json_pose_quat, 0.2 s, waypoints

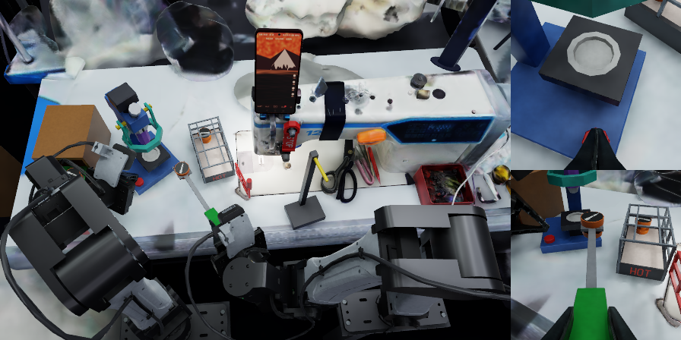R 169 115 108, 84 47 -27, 49 -87 -3, 21. L 307 301 57, 65 -40 -64, -52 -86 1, 0. Camera -105 65 826, 47 -4 -88, -8 -100 0
{"right": {"position": [0.169, 0.115, 0.108], "rotation": [0.161, -0.774, -0.193, -0.581], "gripper": 0.021}, "left": {"position": [0.307, 0.301, 0.057], "rotation": [0.117, 0.874, -0.241, 0.406], "gripper": 0.000}}

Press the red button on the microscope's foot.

{"right": {"position": [0.192, 0.148, 0.107], "rotation": [0.193, -0.755, -0.255, -0.572], "gripper": 0.000}}
